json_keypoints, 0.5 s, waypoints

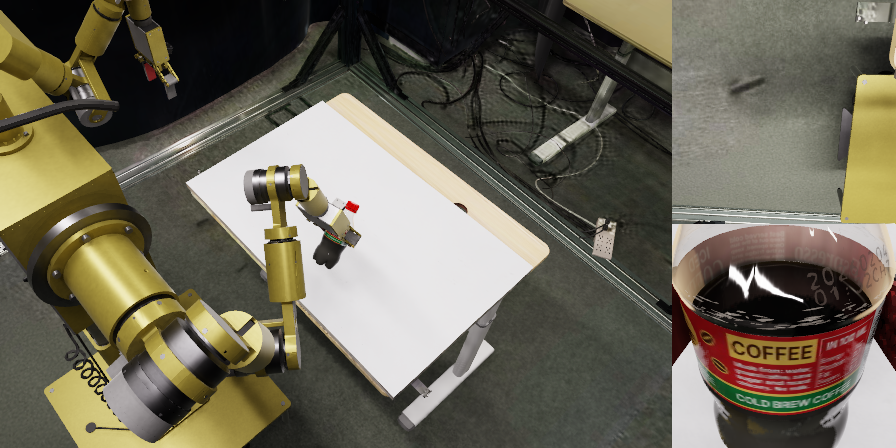R 484 -170 131, 38 9 -92, 22 -98 -1, 62. L 414 433 214, 0 1 -100, 1 -100 -1, 83. Camera -60 -743 1263, 40 43 -81, 74 -67 1
{"right": {"points": [439.2, -181.0, 241.5, 475.2, -129.7, 131.3, 493.3, -209.6, 130.5]}, "left": {"points": [414.1, 432.3, 333.5, 414.8, 381.5, 213.3, 413.5, 484.5, 213.8]}}

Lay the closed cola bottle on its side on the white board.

{"right": {"points": [502.6, -174.5, 277.7, 502.1, -151.7, 158.1, 510.1, -192.2, 157.5]}, "left": {"points": [415.6, 431.1, 334.5, 416.4, 380.0, 214.4, 415.2, 483.0, 214.7]}}
